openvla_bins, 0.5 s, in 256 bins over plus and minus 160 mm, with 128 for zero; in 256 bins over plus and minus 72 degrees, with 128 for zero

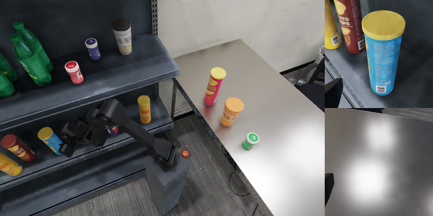R 604 234 562, 59 2 81, 60 65 -46, 86. L -464 139 1003, -84 6 54, 29 -79 55, 85. Camera 1139, 0 -57 -82

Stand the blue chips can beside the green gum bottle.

128 128 128 128 128 128 255 117 130 136 128 128 127 252
